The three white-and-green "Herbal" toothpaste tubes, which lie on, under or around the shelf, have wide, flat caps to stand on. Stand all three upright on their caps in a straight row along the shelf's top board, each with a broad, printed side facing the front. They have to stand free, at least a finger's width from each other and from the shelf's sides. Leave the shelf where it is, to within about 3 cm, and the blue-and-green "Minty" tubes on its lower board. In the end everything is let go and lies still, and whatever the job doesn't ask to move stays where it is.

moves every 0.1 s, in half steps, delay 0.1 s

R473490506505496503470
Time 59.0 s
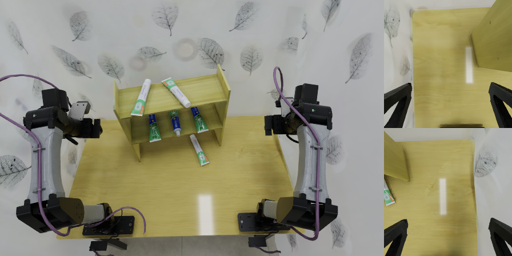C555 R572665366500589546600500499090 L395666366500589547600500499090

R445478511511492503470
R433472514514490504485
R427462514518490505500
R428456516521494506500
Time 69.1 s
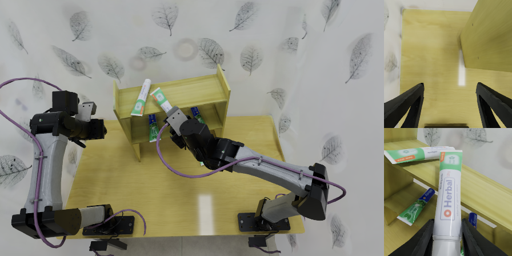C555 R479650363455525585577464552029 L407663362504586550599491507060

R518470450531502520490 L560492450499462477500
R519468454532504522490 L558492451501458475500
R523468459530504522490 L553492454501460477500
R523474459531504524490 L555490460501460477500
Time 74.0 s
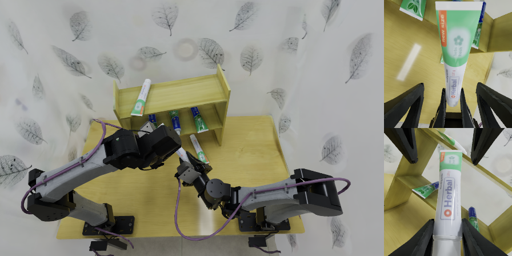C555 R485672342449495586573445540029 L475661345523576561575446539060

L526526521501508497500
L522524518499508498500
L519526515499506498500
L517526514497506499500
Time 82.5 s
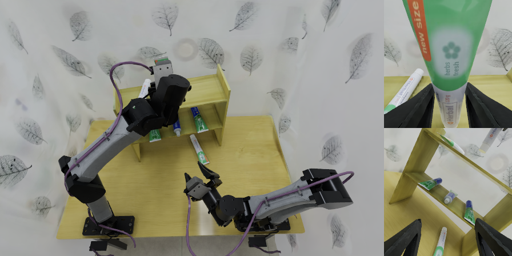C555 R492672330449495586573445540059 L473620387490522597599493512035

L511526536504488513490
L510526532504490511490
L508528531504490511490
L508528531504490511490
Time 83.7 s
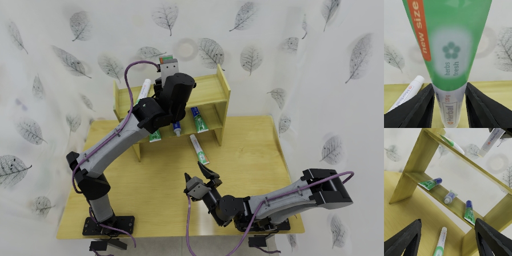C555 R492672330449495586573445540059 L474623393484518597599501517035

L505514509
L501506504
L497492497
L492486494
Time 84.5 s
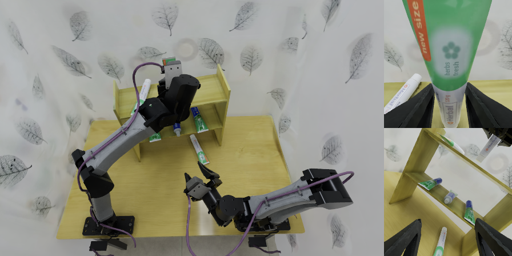C555 R492672330449495586573445540059 L475626394481519596598503518035

L497496497
hold
hold
L499508498
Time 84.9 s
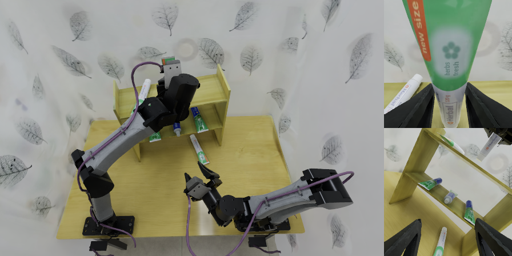C555 R492672330449495586573445540059 L475626394481519596598502519035

L499516498501500502490
L499518498
L501516497
L501508497
L499502496505500496490
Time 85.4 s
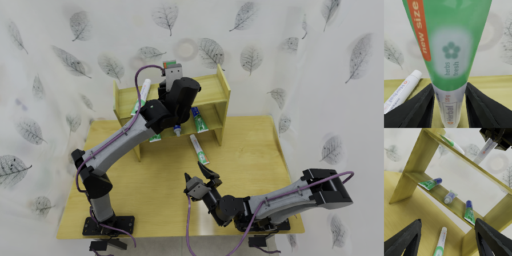C555 R492672330449495586573445540059 L475630394481520596598505519035

L499500496505500496490
L501506496
L501508497
L501508497
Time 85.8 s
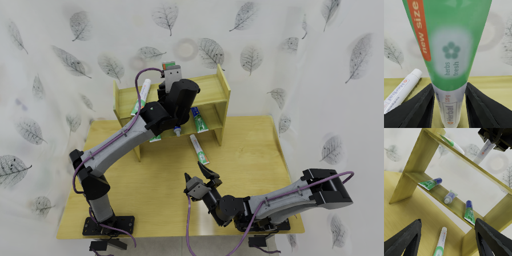C555 R492672330449495586573445540059 L474630394481518596598503519035

L504508499
L504508499
L504508499
L504508499
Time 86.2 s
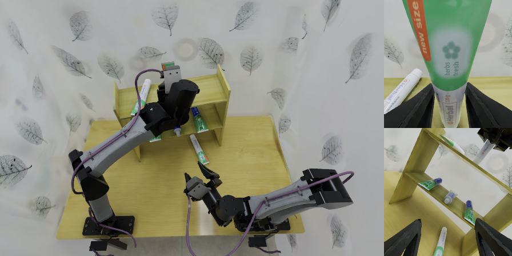C555 R492672330449495586573445540059 L474630394480518596598502520035

L504508499
L504508499
L502508499
L503508501
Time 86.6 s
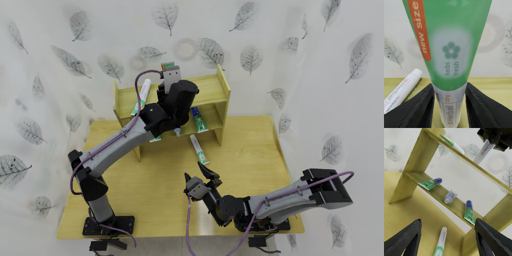C555 R492672330449495586573445540059 L474630394480517597598501520035

L503506501
L503506501
L502506499
L503506501
L501506502
L502506499
L502506499
L502506499499500503526
L501506502499500503526
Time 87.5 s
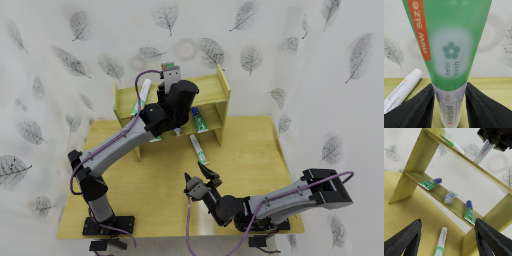C555 R492672330449495586573445540059 L474630394480517597598502520042

L501504502499500503517
hold
hold
hold
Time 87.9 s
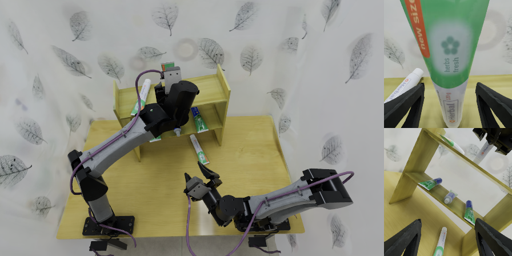C555 R492672330449495586573445540059 L474631394480518596598504519059

hold
hold
hold
hold
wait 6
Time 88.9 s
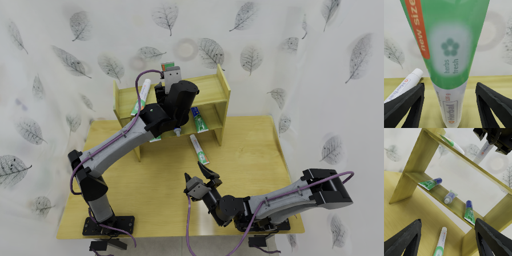C555 R492672330449495586573445540059 L474631394480518596598504519059

L504502486
L506500471
L504500459500498500500
L500500452
L490502449497494503500
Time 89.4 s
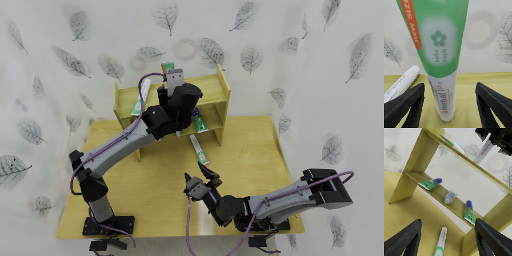C555 R492672330449495586573445540059 L478631390482518597598503518059

L483502447495494504500
L478500444489502504500
L476496444485508500500
L461494449479512498500
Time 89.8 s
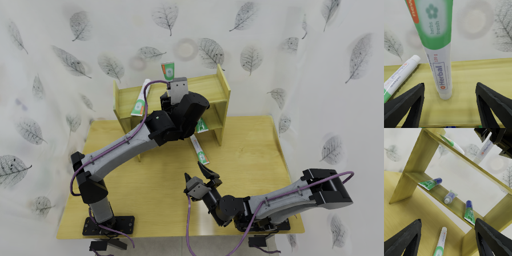C555 R492672330449495586573445540059 L479635383483522596598507516059

L448494453472516496500
L433494458463520495500
L424496459456524495500
L410502467450524495500
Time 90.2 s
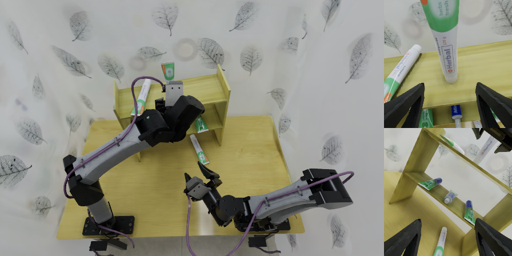C555 R492672330449495586573445540059 L474636378491537593599508506059

L405506471448524495500
L406508475450522495500
L416508474455520497500
L430506471461520497500
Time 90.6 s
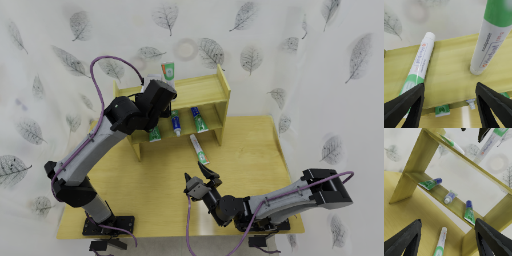C555 R492672330449495586573445540059 L459636379498556583600505500059

L446502473470516497500
L454498474478512496500
L461494476484508497500
L467492481489506497500
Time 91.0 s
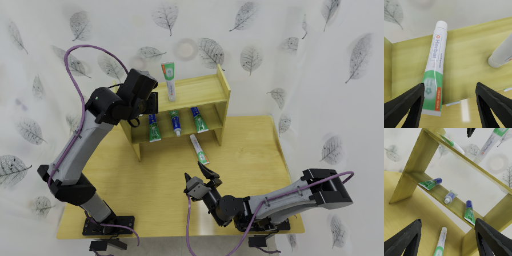C555 R492672330449495586573445540059 L452637379502566575600503495059

L469490482493506498500
L471488486493504498500
L472488486495504497500
L472486486
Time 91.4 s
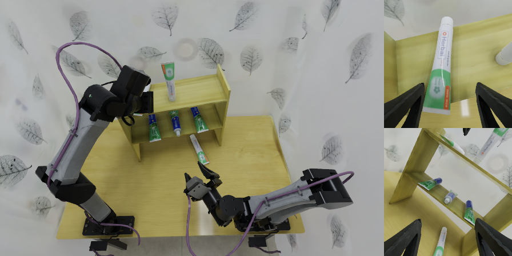C555 R492672330449495586573445540059 L449637379503568573600501495059

L475490487495502497500
L481490485
L485488484
L491492484
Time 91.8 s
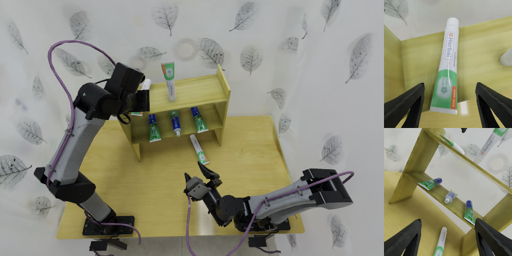C555 R492672330449495586573445540059 L447636379503569572600500495059

L491496486
L491496486
L492494488
L493492492
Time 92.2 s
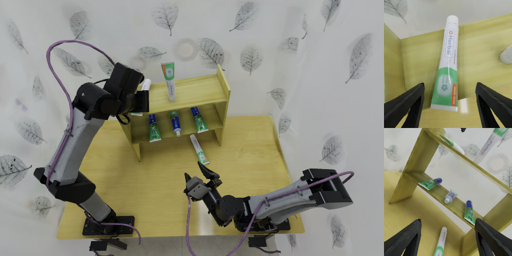C555 R492672330449495586573445540059 L446637378504570571600501494059

L494492494
L494492495
L496494495
L497496497
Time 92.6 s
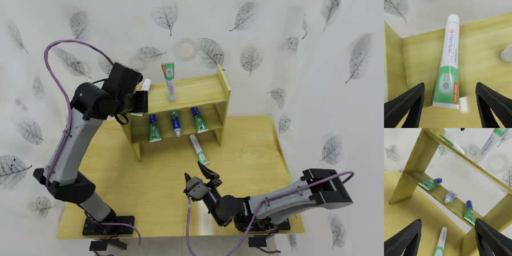C555 R492672330449495586573445540059 L446636377504570571600500494059

hold
hold
hold
L503504503
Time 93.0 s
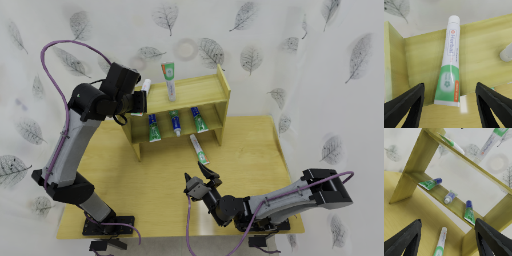C555 R492672330449495586573445540059 L445636377504570571600500494059

L501504504
L501504504
L501504504
L503504501
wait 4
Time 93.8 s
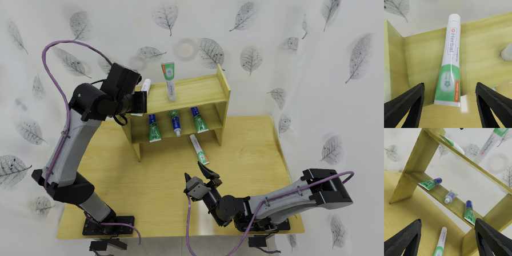C555 R492672330449495586573445540059 L445636377504570571600500494059

L503518522
L503534537
L505538542
L509528543
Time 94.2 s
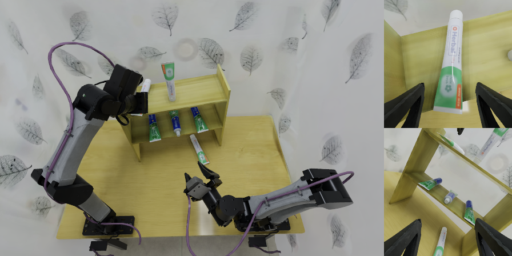C555 R492672330449495586573445540059 L445642381502572570600502495059

L512516538507502496500
L508514533507502496500
L506508527507502496500
L504502520505502496500
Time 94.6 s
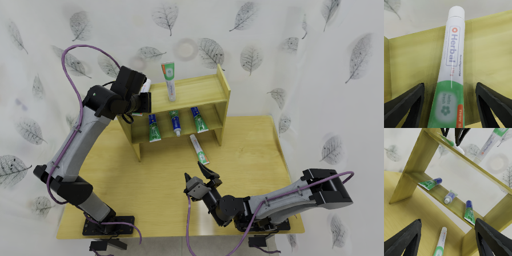C555 R492672330449495586573445540059 L446647386502571570600502495059

L503496516505502496500
L502498514
L502506514
L502510514
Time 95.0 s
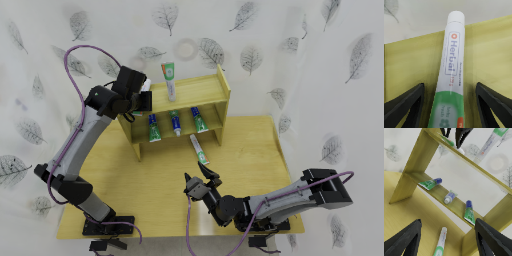C555 R492672330449495586573445540059 L446647388503570571600501495059

L502508514
L501502510
L502500508
L501500504
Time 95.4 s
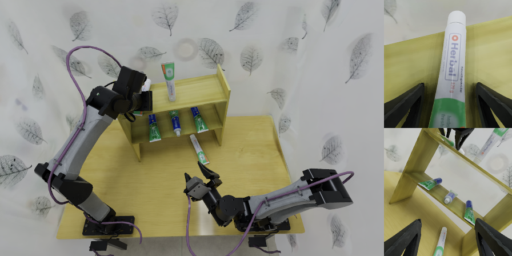C555 R492672330449495586573445540059 L446648390503570572600501495059

L501502504
hold
hold
L501502502500500500492
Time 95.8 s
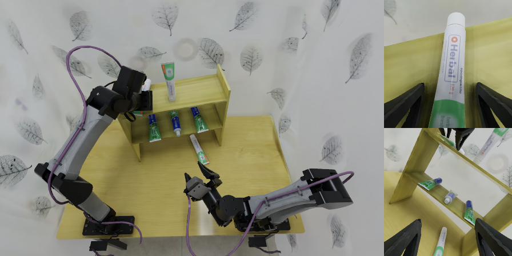C555 R492672330449495586573445540059 L446648390504570572600500494059

L501502502500500500492
L501502502500500500484
L500502500500500500484
L500500500500500500484
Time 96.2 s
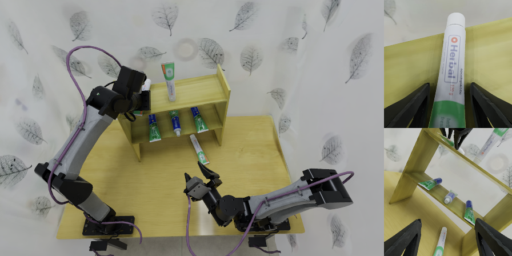C555 R492672330449495586573445540059 L446648390504569572600500494039

L500500500500500500484
L500500500500500500484
L499500498500500500492
L500500500500500500492
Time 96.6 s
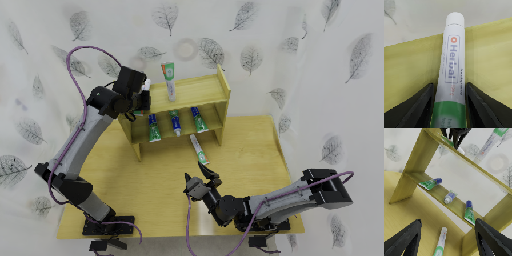C555 R492672330449495586573445540059 L446648390504569572600500494037

L500500500500500500492
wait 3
R491484518511490501500 L501490496
R481470533523482501500 L500480494497500499490
R478458544534474502500 L504466486498500492490
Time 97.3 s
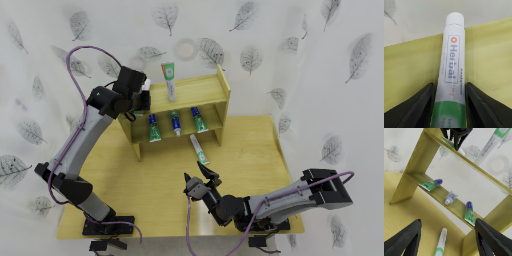C555 R492671333448493585572443539059 L446648390504570571600500494037

R474448537540466502500 L511456480500500485490
R474444523544460501500 L515462468500500479490
R477444513546458498500 L520474456498500473490
R482448503547456496500 L524480436494500466490
